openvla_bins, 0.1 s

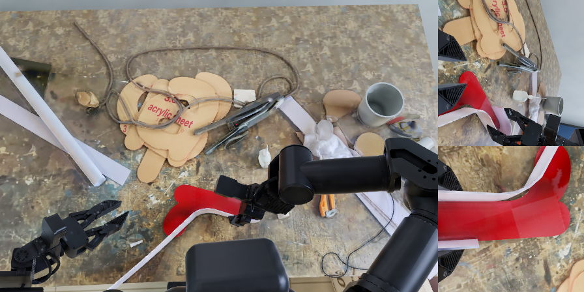R 49 180 1151, -31 23 92, 29 -90 32, 64. L -254 167 1001, 69 -36 63, 63 73 -28, 29. Camera 1168, -1 -35 -94

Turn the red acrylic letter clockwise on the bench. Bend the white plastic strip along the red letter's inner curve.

128 128 128 128 128 128 75 128 128 128 128 128 128 73
